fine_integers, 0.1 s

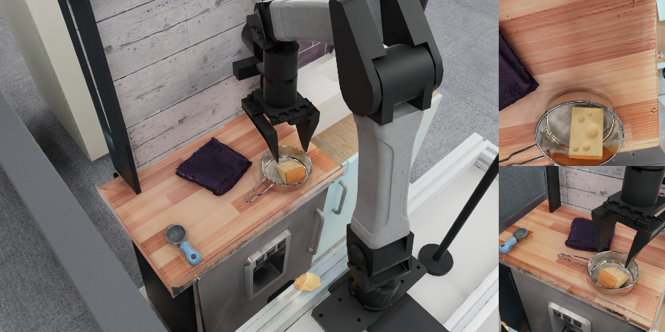R 265 -62 76, -8 2 -100, -21 -98 0, 56. Camera -122 342 706, 50 -39 -77, -62 -78 0
26549,-6179,7595,-31074,3337,1294,5639

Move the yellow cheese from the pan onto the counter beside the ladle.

25897,-5994,4191,-30813,4264,1966,5574
